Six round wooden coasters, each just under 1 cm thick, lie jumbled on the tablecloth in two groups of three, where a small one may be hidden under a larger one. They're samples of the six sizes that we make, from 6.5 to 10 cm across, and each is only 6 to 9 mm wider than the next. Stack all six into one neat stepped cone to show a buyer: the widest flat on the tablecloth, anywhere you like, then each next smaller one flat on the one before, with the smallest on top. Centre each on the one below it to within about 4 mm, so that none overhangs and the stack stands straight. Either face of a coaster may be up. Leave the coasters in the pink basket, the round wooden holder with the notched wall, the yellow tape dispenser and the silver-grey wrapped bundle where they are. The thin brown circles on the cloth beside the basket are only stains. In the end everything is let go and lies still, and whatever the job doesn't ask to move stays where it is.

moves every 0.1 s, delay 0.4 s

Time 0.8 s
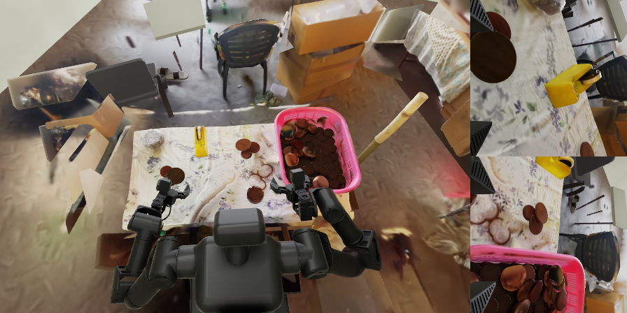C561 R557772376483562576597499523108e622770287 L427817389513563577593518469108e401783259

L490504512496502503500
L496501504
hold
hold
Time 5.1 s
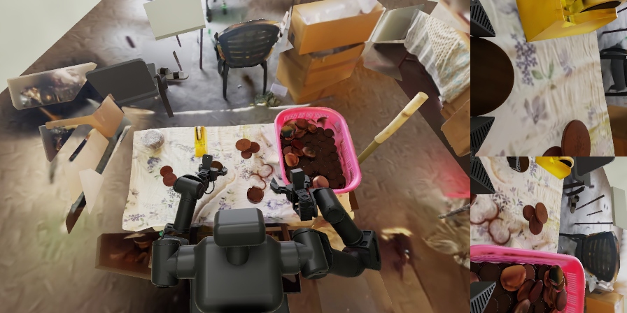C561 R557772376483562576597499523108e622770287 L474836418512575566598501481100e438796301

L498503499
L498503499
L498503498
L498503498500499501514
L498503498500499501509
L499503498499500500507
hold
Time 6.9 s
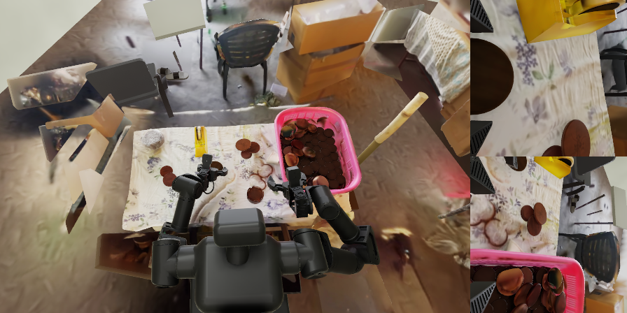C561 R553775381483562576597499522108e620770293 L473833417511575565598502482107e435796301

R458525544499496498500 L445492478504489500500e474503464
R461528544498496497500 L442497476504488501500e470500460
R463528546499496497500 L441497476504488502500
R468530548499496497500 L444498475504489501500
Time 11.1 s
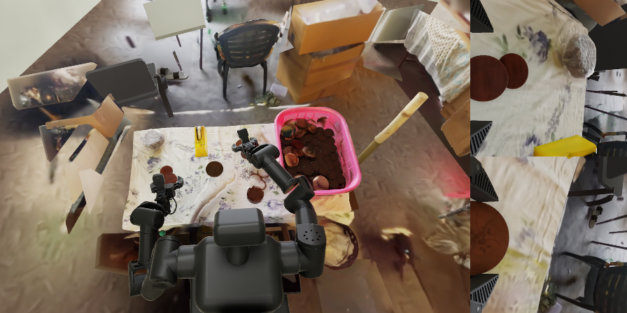C561 R511833457480571568592491537094e567765344 L412820393481565574598503522107e415794264

R476486464503495504490
R472492454504495505490
R467500445504493506490e524522475
R466501443504492506490e522520474
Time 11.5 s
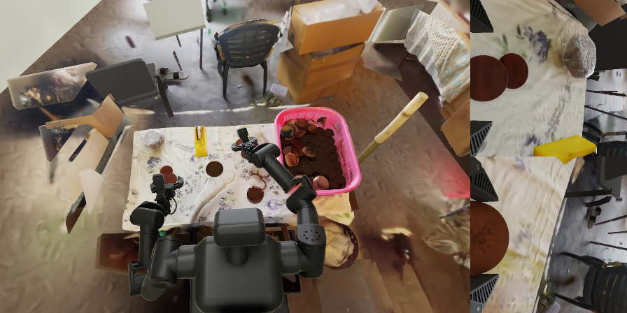C561 R509827454479570568592491538094e571766342 L412820393481565574598503522107e415794264

R467504441505491505490
R465503440505491506490
R468505443504493506490
R470503448504494505490
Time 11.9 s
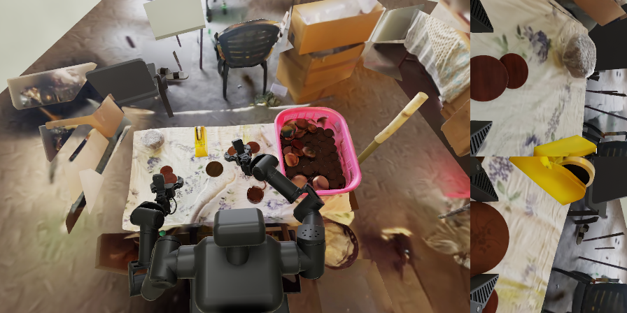C561 R498823436468564570589496544094e579774334 L412820393481565574598503522107e415794264

R476503458502495503490
R482502468501497502490
R492500485
R496501494
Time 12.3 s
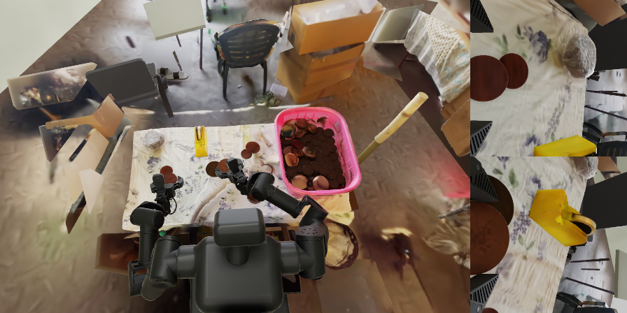C561 R484823414456556570584499553094e584781324 L412820393481565574598503522107e415794264

hold
R499499501
R499498500
R499499500
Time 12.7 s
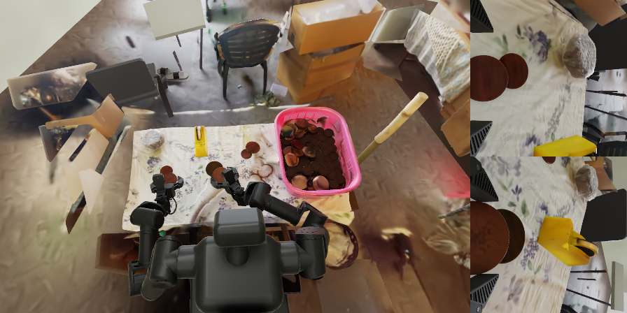C561 R479824404452554570582500557094e584784320 L412820393481565574598503522107e415794264

R490499512
R482499523
R476501532500500500490
R474506534
R482511524500500499490
R490514512
R496514504
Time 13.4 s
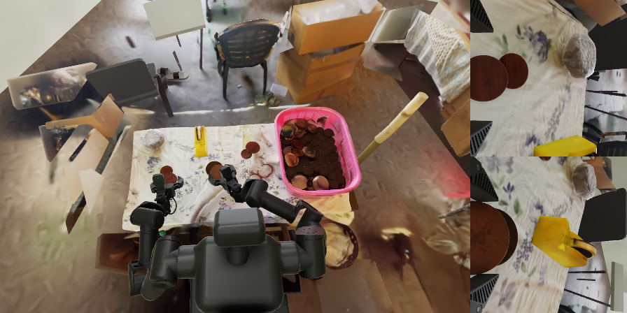C561 R475825409452554569583500556094e579784322 L412820393481565574598503522107e415794264

R498511501
R498505500e500497503
R499503499e501497504
hold
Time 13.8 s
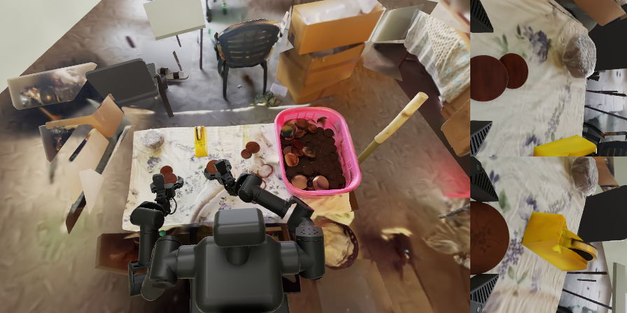C561 R469830418453555569583499556094e570782327 L412820393481565574598503522107e415794264

hold
hold
hold
R500500500500500500514
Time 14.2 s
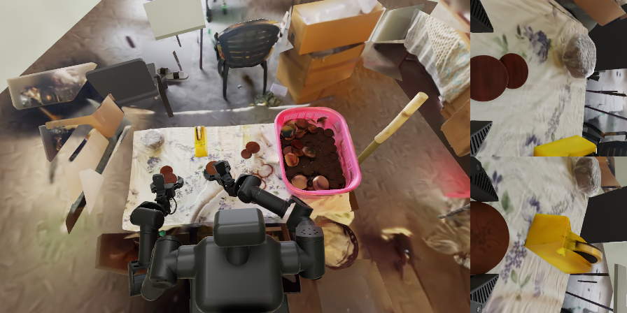C561 R468832417453554569582500557094e570782327 L412820393481565574598503522107e415794264

R500500500499500500510
R500500500499500500509
hold
hold
hold
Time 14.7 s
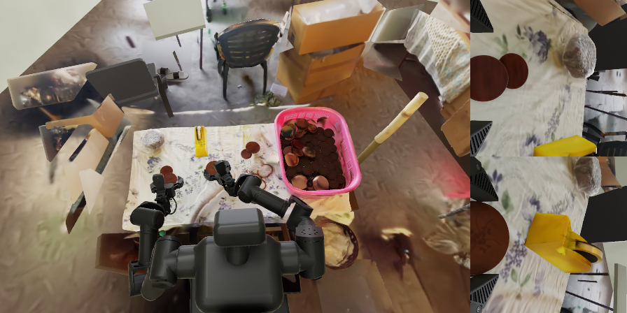C561 R468832417453555569582500557097e570782328 L412820393481565574598503522107e415794264

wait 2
R500491500
R500482500
R511475508500503500500
R524475514498507500500
R541481522496513500500
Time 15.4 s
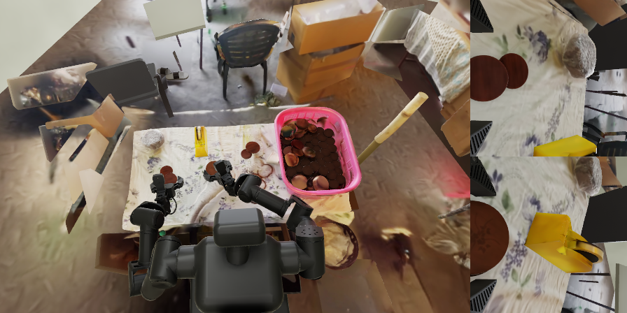C561 R468832417453555569582500557104e570782328 L412820393481565574598503522107e415794264

R551486527495518500500
R557495530493522499500
R558499529491523499500e500494507
R558500529491523500500e498492510
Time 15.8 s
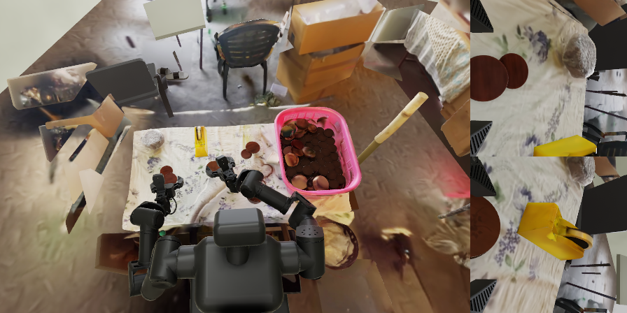C561 R475824421458558570587501550104e573780330 L412820393481565574598503522107e415794264

R559497532492524500500
R555498530493521500500
R550498528494518500500
R541499522495513500500
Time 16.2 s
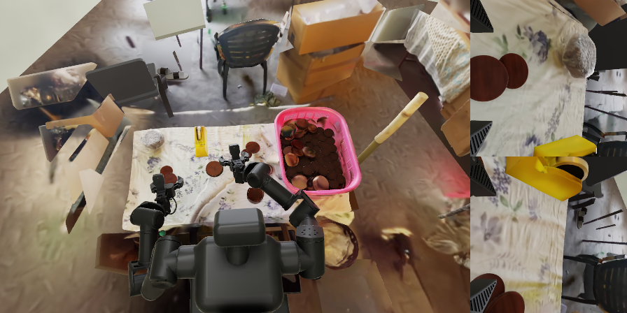C561 R499822432482566573598504521104e574778331 L412820393481565574598503522107e415794264

R530499517497508500500
R514499508499504500500
R504500503e504495504
Re504496503
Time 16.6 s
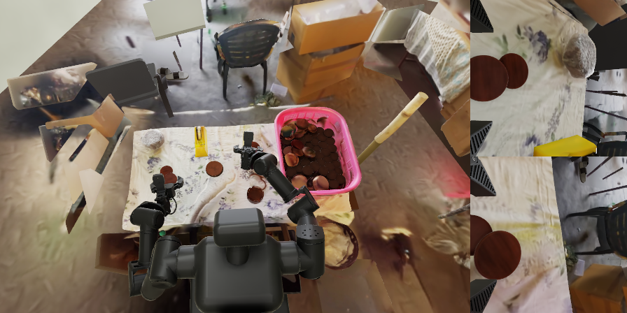C561 R521822443503573568600503492104e572775335 L412820393481565574598503522107e415794264

R502500501
hold
hold
R503510508501500501500
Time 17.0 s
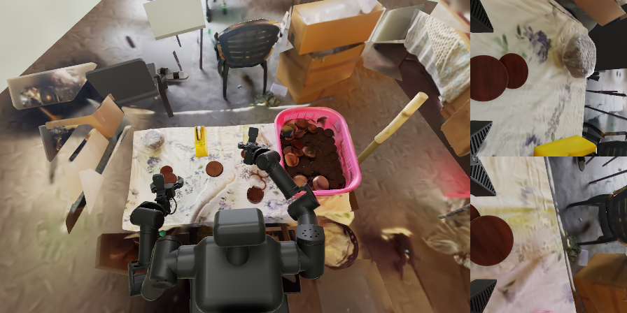C561 R526821446506575566599504487104e573772337 L412820393481565574598503522107e415794264

R504520517503500502500
R504525516503501501500
R500524511502500501500
R497519505
R499516500
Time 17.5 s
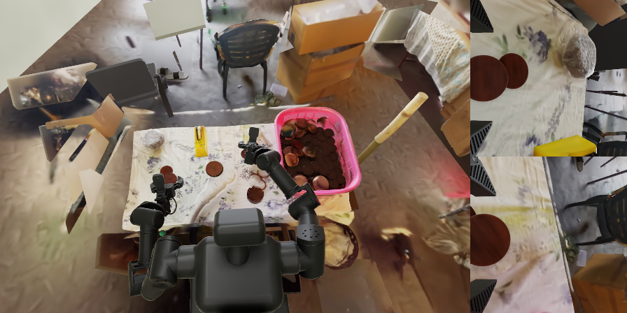C561 R527824449505573568599505487104e573772338 L412820393481565574598503522107e415794264

R496509499
R497505498e501498502
R497501499e502497502
hold
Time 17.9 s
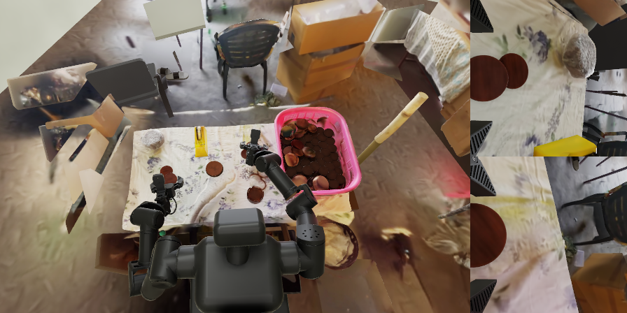C561 R529832453505572570599507486104e570772338 L412820393481565574598503522107e415794264

hold
hold
hold
R500499500500500500460
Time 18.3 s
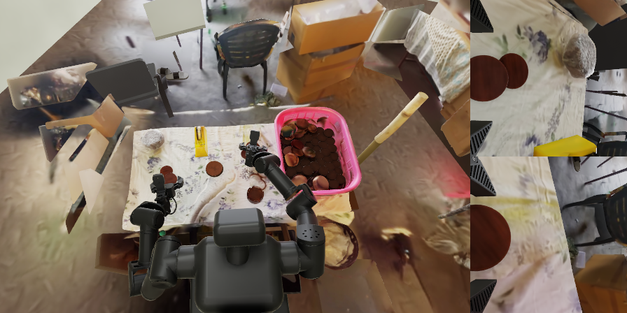C561 R528834453504572569599507487104e570772338 L412820393481565574598503522107e415794264

R500500500500500500460
R500500500500500500460
R499500500500500500460
R499500500500500500460
R499500500500500500460
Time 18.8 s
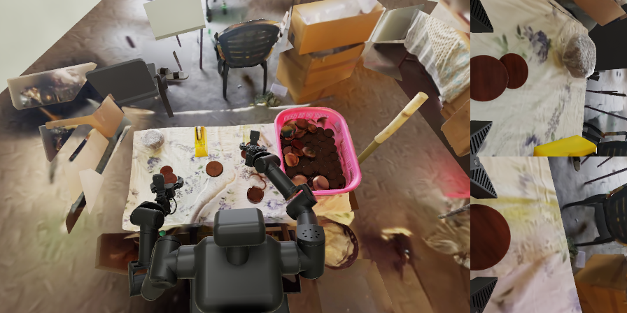C561 R528834453505572569599507487093e570772338 L412820393481565574598503522107e415794264

R499493500
R499485500
R494476497501497500490
R490472492501495500490
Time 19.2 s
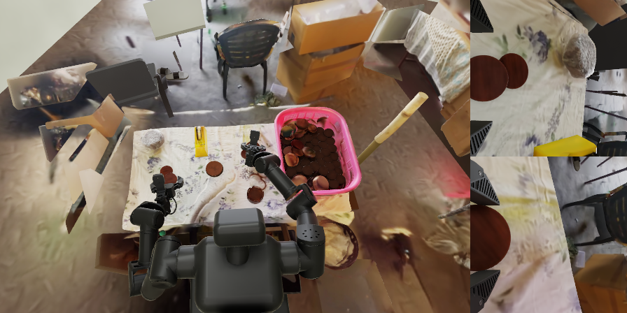C561 R528834453505572569599507486086e571771338 L412820393481565574598503522107e415794264

R477477478502491500490
R466483467503487500490
R458494457502482499490
R456499455503480499490
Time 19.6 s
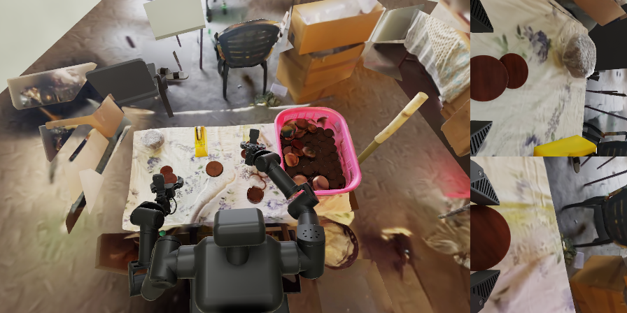C561 R526828451504572569599506489086e573771338 L412820393481565574598503522107e415794264

R455501454503479499490
R455503453503478498490
R455501454504478498490
R455501454503479499490
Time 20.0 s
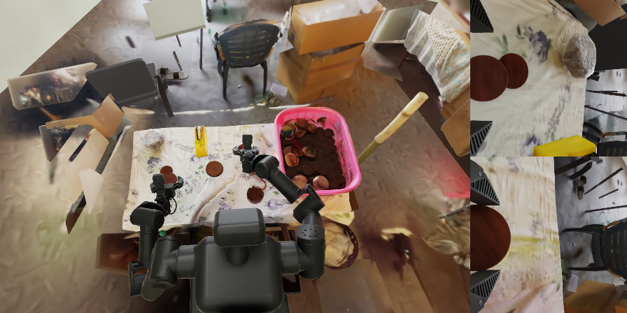C561 R512821438490569572599505509086e579774335 L412820393481565574598503522107e415794264

R458502456502482499490
R462501460503485499490
R469501468502489499490
R475501474501493500490
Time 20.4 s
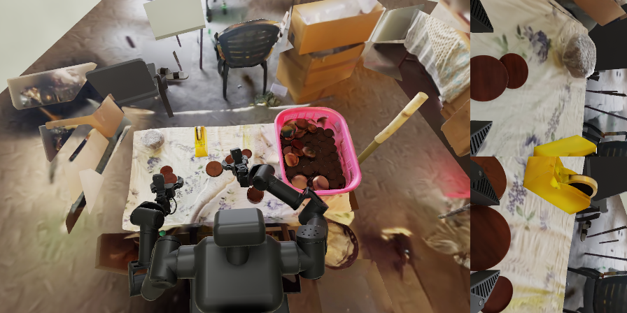C561 R494821420470566569592502539086e583776331 L412820393481565574598503522107e415794264

R486499487500497500490
R494500494
hold
hold
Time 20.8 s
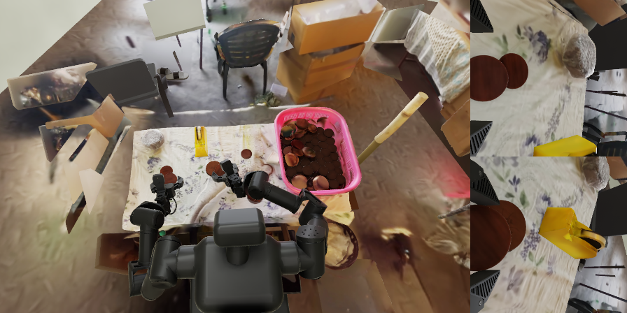C561 R480821407458564564584499555086e583777330 L412820393481565574598503522107e415794264

hold
hold
hold
R492501511
